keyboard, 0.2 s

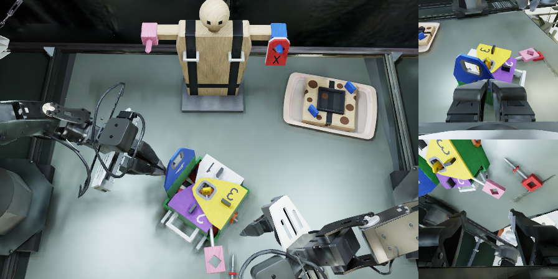R 78 633 74, -59 81 2, 44 34 -83, 58. L -89 663 223, 81 53 -24, -28 0 -96, 0. Camera 808, 0 92 40, 100 0 0

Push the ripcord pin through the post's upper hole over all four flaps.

R> a3 f6 s11 i2 q6 l4 L> d14 f3 s10 i1 e4 j3
